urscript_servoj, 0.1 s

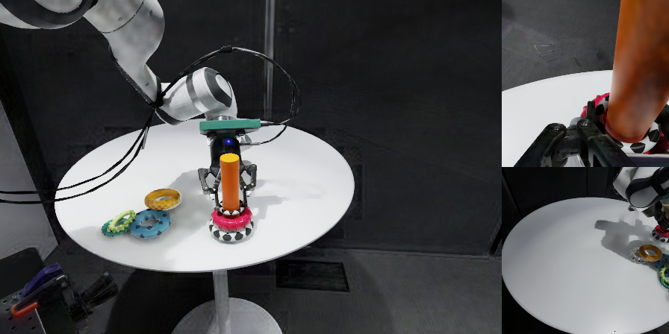R joints 11 47 1 -88 -34 90 -29, 542 -50 70, -46 -67 -58, -82 57 0, 59. Camera 179 -485 480, 61 63 -48, 72 -70 0
servoj([0.1839, 0.8152, 0.0137, -1.5300, -0.6019, 1.5710, -0.5143])
rq_move(84)

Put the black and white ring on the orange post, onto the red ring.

servoj([0.1850, 0.8070, 0.0135, -1.5457, -0.6071, 1.5807, -0.5147])
rq_move(0)
